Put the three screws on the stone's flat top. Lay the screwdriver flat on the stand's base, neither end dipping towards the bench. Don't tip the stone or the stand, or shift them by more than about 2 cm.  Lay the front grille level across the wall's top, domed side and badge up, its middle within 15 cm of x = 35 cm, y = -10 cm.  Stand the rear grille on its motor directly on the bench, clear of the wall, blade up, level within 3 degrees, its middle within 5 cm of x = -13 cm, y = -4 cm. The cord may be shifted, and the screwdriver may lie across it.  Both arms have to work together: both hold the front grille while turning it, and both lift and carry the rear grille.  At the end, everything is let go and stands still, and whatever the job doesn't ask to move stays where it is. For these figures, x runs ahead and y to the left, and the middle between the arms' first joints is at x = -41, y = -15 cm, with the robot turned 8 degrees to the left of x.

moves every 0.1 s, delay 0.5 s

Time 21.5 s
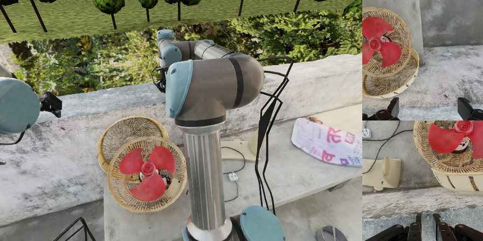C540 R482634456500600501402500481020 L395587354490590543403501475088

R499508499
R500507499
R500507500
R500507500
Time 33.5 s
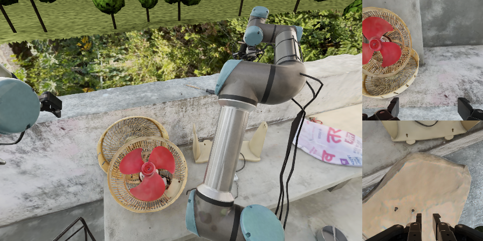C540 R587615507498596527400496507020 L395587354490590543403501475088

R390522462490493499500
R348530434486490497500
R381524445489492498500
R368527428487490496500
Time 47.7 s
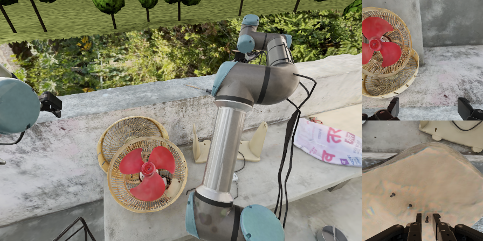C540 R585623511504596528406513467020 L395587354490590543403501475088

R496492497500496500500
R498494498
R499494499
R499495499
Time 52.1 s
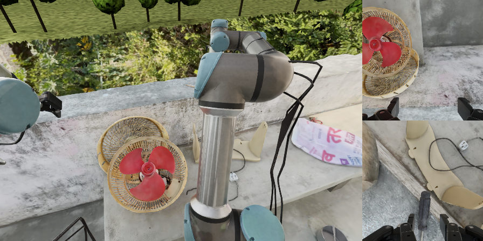C540 R542628475500600500454500411042 L395587354490590543403501475088

R501510501
R501511501
R501510501
R501510501
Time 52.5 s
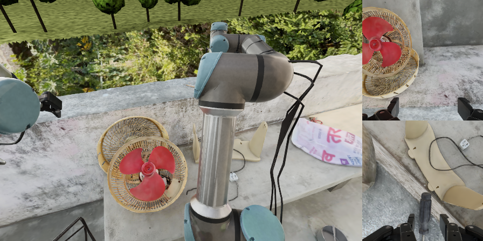C540 R543630475500600500453501412042 L395587354490590543403501475088

R501508501
R501508501
R501507500
R501507500
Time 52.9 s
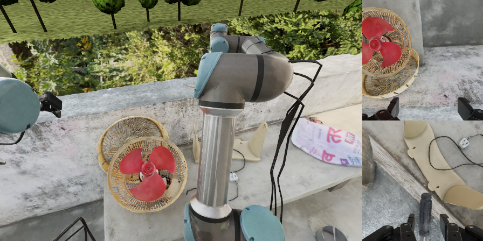C540 R543632475500600500452500413042 L395587354490590543403501475088

R501507500
R501507500
R501507501
R501507501
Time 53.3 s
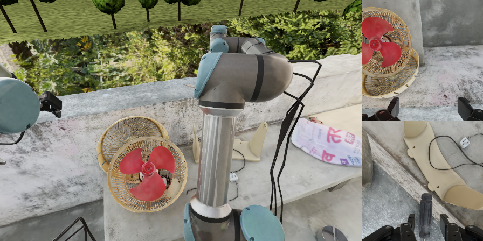C540 R543633475500600500451500413042 L395587354490590543403501475088

R501507501
R501507501
R501507500
R501507500
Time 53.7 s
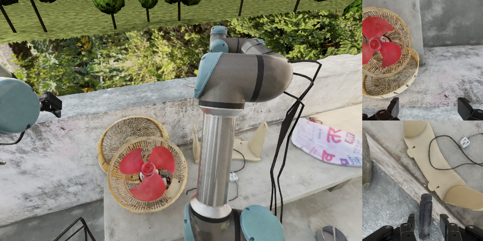C540 R543634475500600500451500413042 L395587354490590543403501475088

R501507500
R501506500500501500460
R501505501500501500460
R501504501500501500460
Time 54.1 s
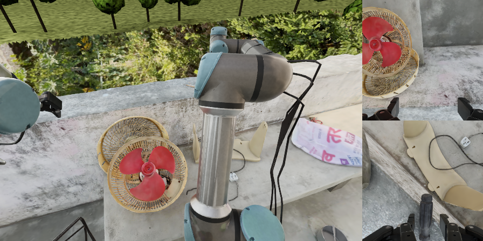C540 R543635475500600500451500413042 L395587354490590543403501475088

R501503501
R501503501500500500469
R501503500500500500481
R501503500500500500481
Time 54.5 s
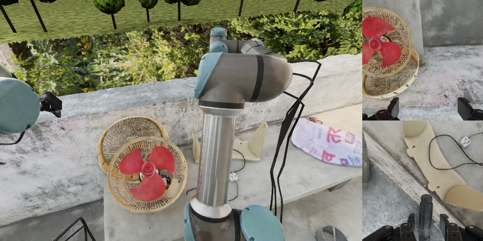C540 R543636475500600500451500413042 L395587354490590543403501475088

R501503500500500500481
R501502500
R501502500
R501502500
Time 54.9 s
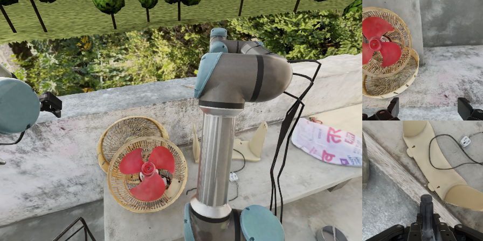C540 R543636475500600501451501413019 L395587354490590543403501475088

R501502500
R501502500
R501502500
R501502500
R501502500
R501502500
R501502500
R501502500
R501502500
R502491500
R503479499499502500490
R504472492500510501490
R505466486500517501490
R505468479501524502490
R505471476501529502490
R504476473501531503490
R504479473501532503490
R504481473501533503490
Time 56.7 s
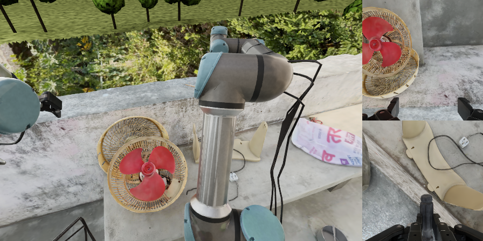C540 R543634475500600500449500414019 L395587354490590543403501475088

R504482474501533503490
R504483475501533503490
R504483476501533503490
R504483477501533503490
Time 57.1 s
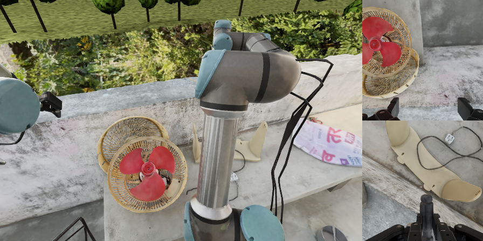C540 R544626470498600501431500427019 L395587354490590543403501475088

R504484477501534503490
R504484478501534503490
R504485478501534503490
R504485478501533503490
